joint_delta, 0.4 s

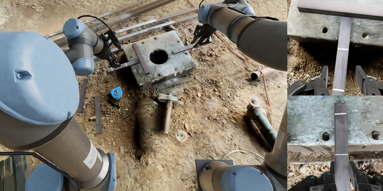R joints -88 -138 -71 -72 118 -113, 712 -278 89, -19 46 -87, 92 38 0, 25. L joints -80 -107 -122 -32 68 67, 549 160 129, 20 -35 -92, -87 -50 0, 45. Camera 56 11 831, 40 0 -92, 2 -100 1

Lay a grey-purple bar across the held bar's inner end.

R500498502498500500475 L500500500500500500501
